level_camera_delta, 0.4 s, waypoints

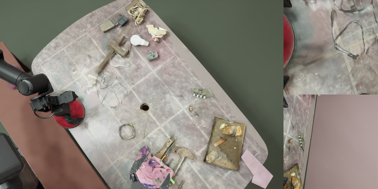R 74 1217 16, 56 26 79, 81 1 -58, 108. L -306 1438 283, 43 89 12, 26 0 -97, 108. Camera 1476, 0 97 24, 100 0 0

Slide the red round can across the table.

L469502489499501501500
